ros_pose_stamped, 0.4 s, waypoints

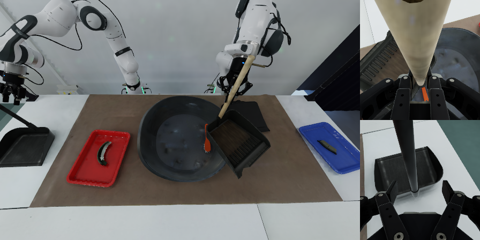R 438 -962 228, 74 -22 -64, -29 -96 0, 74. L 588 191 402, 62 -24 -74, -35 -94 2, 21. Camera 977 -40 803, -58 4 -81, 3 100 3
right_pose: {position: {x: 0.4377, y: -0.9615, z: 0.2278}, orientation: {x: 0.896, y: -0.133, z: 0.420, w: 0.062}}
right_gripper: {position: 0.0740}
left_pose: {position: {x: 0.5876, y: 0.1909, z: 0.4022}, orientation: {x: 0.920, y: -0.161, z: 0.351, w: 0.072}}
left_gripper: {position: 0.0213}

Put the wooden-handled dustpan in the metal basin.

right_pose: {position: {x: 0.4171, y: -0.9444, z: 0.2369}, orientation: {x: 0.902, y: -0.124, z: 0.411, w: 0.051}}
left_pose: {position: {x: 0.5959, y: 0.1449, z: 0.3865}, orientation: {x: 0.931, y: -0.089, z: 0.352, w: 0.042}}
left_gripper: {position: 0.0000}
